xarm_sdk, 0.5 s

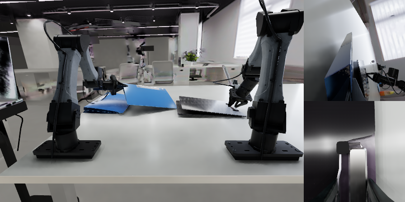R 386 -404 29, 49 14 -86, -6 -98 -20, 32. L 488 216 126, 50 -85 -15, -20 -29 94, 1. Camera -408 8 307, 95 5 -30, 4 -100 -3
right.set_servo_cartesian([386.3, -404.0, 28.6, -167.0, -28.0, -9.8])
right.set_gripper_position(281)
left.set_servo_cartesian([488.3, 215.5, 126.2, 99.2, -18.6, 27.7])
left.set_gripper_position(13)

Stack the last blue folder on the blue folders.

right.set_servo_cartesian([381.8, -404.7, 23.6, -166.1, -26.5, -11.5])
right.set_gripper_position(411)
left.set_servo_cartesian([438.5, 260.1, 110.2, 99.9, -12.3, 38.0])
left.set_gripper_position(0)
